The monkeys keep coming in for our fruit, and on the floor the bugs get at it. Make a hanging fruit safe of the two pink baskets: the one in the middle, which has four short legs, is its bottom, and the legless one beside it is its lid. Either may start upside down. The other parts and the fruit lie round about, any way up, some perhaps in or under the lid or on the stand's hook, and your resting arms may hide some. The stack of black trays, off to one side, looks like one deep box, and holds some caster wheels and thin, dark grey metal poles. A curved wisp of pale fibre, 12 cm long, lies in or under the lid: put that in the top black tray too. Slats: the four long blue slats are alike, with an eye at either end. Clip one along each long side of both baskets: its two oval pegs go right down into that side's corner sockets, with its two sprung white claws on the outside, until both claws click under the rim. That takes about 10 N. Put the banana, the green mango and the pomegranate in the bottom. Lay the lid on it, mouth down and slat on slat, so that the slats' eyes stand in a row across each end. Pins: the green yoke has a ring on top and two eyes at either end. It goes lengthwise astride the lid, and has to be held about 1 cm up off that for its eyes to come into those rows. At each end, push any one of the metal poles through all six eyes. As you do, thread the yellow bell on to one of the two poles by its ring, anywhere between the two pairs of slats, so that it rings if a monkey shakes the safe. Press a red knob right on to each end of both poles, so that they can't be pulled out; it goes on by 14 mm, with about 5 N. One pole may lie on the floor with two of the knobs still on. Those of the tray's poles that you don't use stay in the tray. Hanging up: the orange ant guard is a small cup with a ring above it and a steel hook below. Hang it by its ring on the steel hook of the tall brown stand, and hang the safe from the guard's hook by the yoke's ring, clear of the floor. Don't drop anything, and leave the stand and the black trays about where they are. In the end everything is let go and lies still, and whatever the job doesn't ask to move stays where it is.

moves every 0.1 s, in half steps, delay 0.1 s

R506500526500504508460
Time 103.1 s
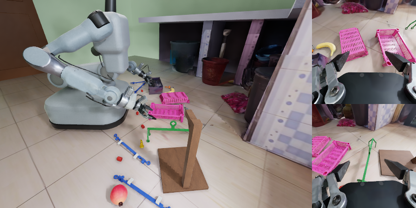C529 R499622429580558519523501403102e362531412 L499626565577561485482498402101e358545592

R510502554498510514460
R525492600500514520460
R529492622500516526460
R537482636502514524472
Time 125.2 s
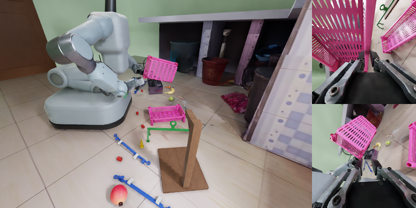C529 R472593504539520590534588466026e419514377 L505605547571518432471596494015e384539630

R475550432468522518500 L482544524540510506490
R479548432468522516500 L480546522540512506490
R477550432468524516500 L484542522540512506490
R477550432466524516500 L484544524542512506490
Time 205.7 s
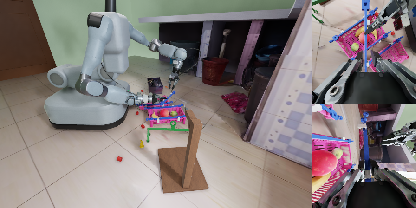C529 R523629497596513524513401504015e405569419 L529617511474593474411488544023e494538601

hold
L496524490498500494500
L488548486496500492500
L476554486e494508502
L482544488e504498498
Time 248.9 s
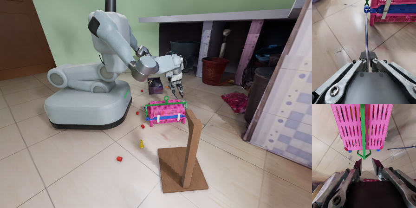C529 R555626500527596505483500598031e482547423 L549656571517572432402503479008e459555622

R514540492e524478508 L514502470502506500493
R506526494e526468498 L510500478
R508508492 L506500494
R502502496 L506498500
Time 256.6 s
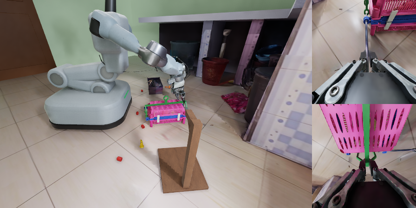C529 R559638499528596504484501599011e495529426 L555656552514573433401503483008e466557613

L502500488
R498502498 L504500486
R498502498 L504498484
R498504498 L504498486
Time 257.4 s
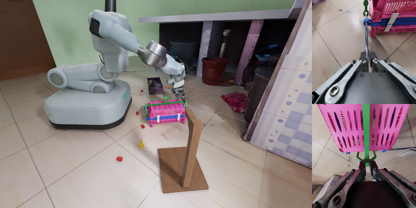C529 R560638499530595505484500599011e495529425 L555656549514573433401503483008e467558612

R498502498
R498504498
R498504496
R498504496
R498504496
R498502496
R498502496
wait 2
L500500494
L502500488
L502500484
L502500484
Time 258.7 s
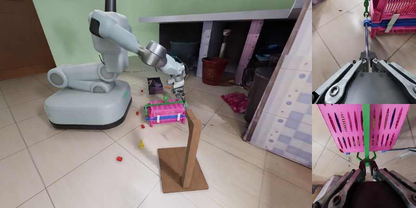C529 R559638499530595505484500599011e495529425 L555656547514573433401503483007e467558612

L504500480
L504500474
L504500470
L504500472
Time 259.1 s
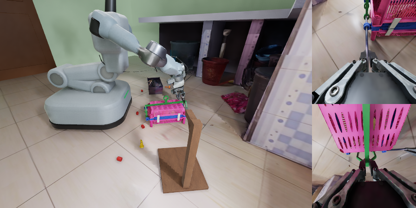C529 R559638499530595505484500599011e495529425 L556656544514573433401503483008e468559610

L504500472
L504500472
L504500470
L504500470
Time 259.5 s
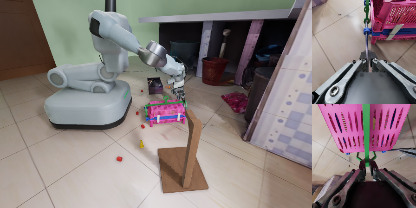C529 R559638499530595505484500599011e495529425 L557656537514573433401503483008e469560607

L504500472
L504500472
L504500474
L502500478
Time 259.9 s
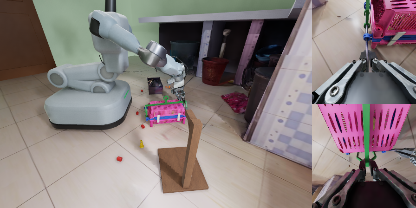C529 R559638499530595505484500599011e495529425 L558656531514573433401503483008e470560604

L502500484
L500500490
L502500490
L502500488
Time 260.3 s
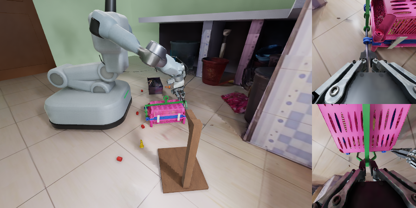C529 R559638499530595505484500599011e495529425 L559656528514573433401503483008e471561603

L502500484
L502500486
L502500492
hold
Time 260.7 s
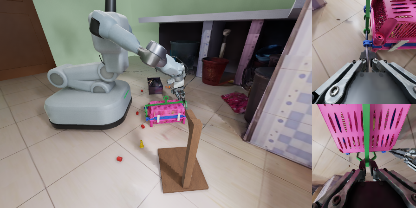C529 R559638499530595505484500599011e495529425 L559656526514573433401503483008e472561602

hold
hold
L500500502500500500514
L500500502500500500513
L498500500500500500510
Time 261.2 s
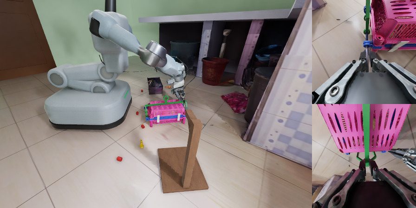C529 R559638499530595505484500599011e495529425 L559656525514573433401503483013e472561601

L498502502
hold
L496504502
L496504502
L494506526
L490508552
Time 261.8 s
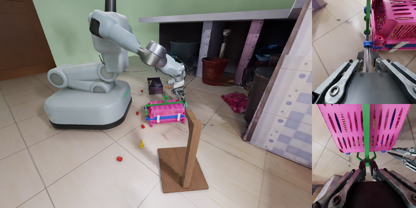C529 R559638499530595505484500599011e495529425 L559656526514573433401504484019e472561602

L487514570
L487514568
L486512554502502502500
L488512548
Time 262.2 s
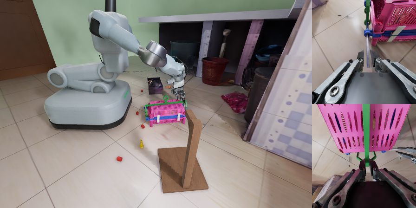C529 R559638499530595505484500599011e495529425 L558657537514573433401504484019e470560606

L492508534
L494506526
L496502512500500500480
L496502506500500500480
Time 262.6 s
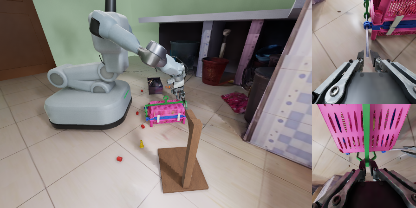C529 R559638499530595505484500599011e495529425 L557658543513574434401504485019e470559608

L496502504500500502489
L496502502500500502492
L498502502500500500492
L498502502500500500493
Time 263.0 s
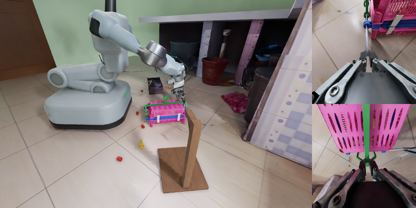C529 R559638499530595505484500599011e495529425 L557658544513574434401504485008e470559608

hold
L498502502
L498502502
L498502502
L498502502
L498502502
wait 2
R500502498 L500500494
R502502496 L500498488
R502502496 L502498480502498500493
L504496474
L504498470
L504498468
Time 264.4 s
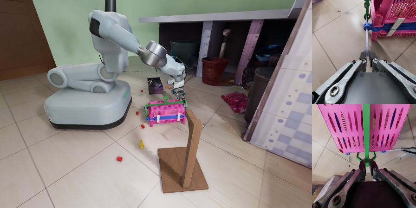C529 R560638499530595505485500599011e495529425 L557658540514574434401503483008e470559607

L504500468
L504498468
R500502498500500498520 L502498478
R500502500500500498520 L502498488
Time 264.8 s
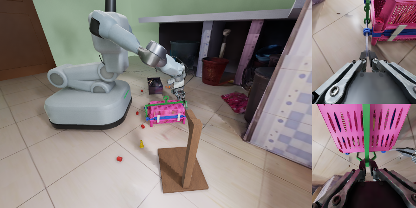C529 R560638499530595505484500599012e494529425 L558658535514574434401503483008e471560605

R478500504500502500516 L500500490
R460496506502500500505 L500500490
R452500508 L500500490
R456504506 L500500490
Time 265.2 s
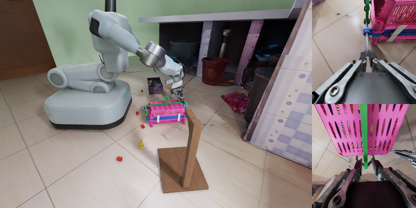C529 R556638498531595505485500599029e493530423 L558658534514574434401504484008e471560604

R474512506 L500500490
R488522504 L500500492
R498514502 L502500482
R494512500 L504500472
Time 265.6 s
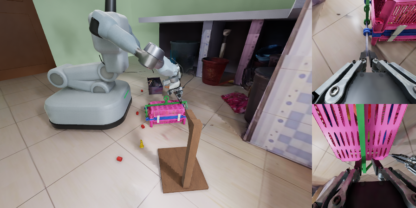C529 R552640499531595505484500599030e492531421 L558658534514574434401504484008e471560604

R492512500 L502500466
R488512502 L500500464
R486512504 L496500464
R486512502 L496500480
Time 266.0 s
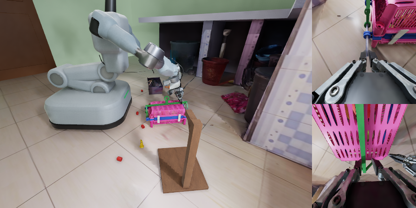C529 R553640499532595505485500599031e492531422 L560658529514574435402504483008e472560602

R486512502 L496500484
R486512504 L496502480
R486512504 L496502476
R486512502 L496502478
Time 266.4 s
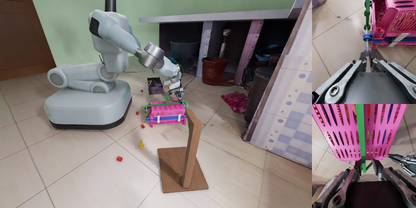C529 R553640499532595505485500599031e492531422 L560658527514574435402504483008e473561601

R486510502 L496502486
R486510504 L494502492
R486512504 L494502494
R486512502 L494502494
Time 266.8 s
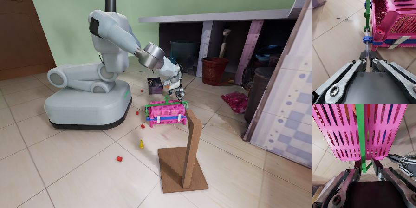C529 R553640499532595505485500599031e492531422 L560658525514574434402504483008e473561600

R486512504 L494502494
R486512504 L494502494
R486510502 L494502494
R486510502 L494502494
R486512504 L494500494
R486512504 L494500496
R486510502 L494502496
R486510502 L496502498
R486512504 L496502498
R486512504 L496502498
R486510502 L496502498
R486510502 L496502498
R486512504 L496502498
R486512504 L496502498
R486510502 L496502498
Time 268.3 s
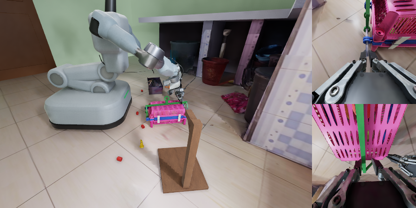C529 R553640499532595505485500599031e492531422 L560658525514574434401504483008e473561600

R486510502 L496502498
R492500500500500502506 L496502498500500502514
R496490496500500500506 L496502498500500502515
R496460492 L492478520500500500512
R500432494502502498500 L494452548
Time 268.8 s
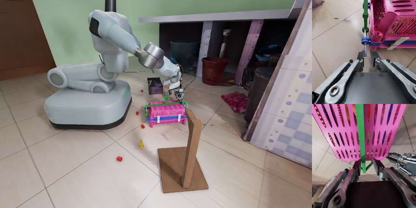C529 R552639498532595505485500599035e492531421 L559658524513574434401503484018e473561599

R504432496512516494506 L487448562494486496520
R500450492522528492506 L478454556488476494520
R494470482528538492500 L456470556486470494514
R492480482532544490500 L454470556484464492500
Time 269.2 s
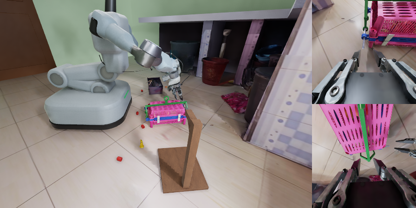C529 R553628495536593508496493600040e488527413 L554651534519571432403502475037e462560612

R490484480534546488500e432530447 L448472556482460494500
R488484478536544490500e428530451 L444474558484460494500
R484488472536544490500 L443476564484458496500
R484490464534546490500 L441476568484456498500
